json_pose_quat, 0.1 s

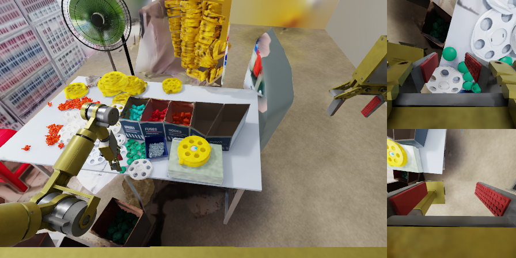R 425 -425 477, -1 1 -100, -4 -100 -1, 83. L 517 350 51, 0 0 -100, 98 20 0, 51. Base. Camera 60 0 831, 66 0 -75, 0 -100 1
{"right": {"position": [0.425, -0.425, 0.477], "rotation": [0.005, -1.000, 0.022, 0.004], "gripper": 0.083}, "left": {"position": [0.517, 0.350, 0.051], "rotation": [0.001, -0.633, -0.774, -0.001], "gripper": 0.051}, "base": [0.000, 0.000, 0.000]}

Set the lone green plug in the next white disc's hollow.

{"left": {"position": [0.515, 0.347, 0.043], "rotation": [0.000, -0.633, -0.774, 0.003], "gripper": 0.053}}
